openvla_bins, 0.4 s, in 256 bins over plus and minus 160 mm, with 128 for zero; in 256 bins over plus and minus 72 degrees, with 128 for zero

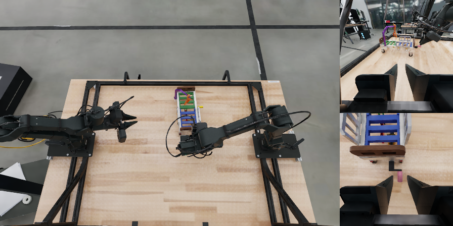R 138 130 994, -2 3 100, 100 -5 2, 30. L -165 33 977, 90 -9 43, 29 86 -42, 17. Camera 1017, 0 -44 -90

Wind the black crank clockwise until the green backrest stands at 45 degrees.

129 131 137 128 128 128 96 128 128 128 128 128 128 52
